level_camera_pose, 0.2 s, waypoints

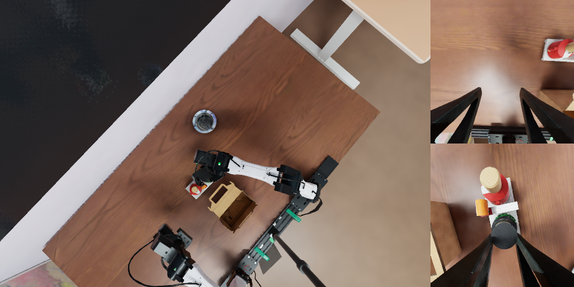R -42 1247 25, -28 92 -27, -57 7 82, 36. L -169 1163 -235, -18 97 16, 67 1 74, 60. Camera 1345, -1 99 13, 100 1 0
R490812256472592473443507582036 L458791191482597516567501574060

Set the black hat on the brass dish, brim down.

R490812257473592473444507582025
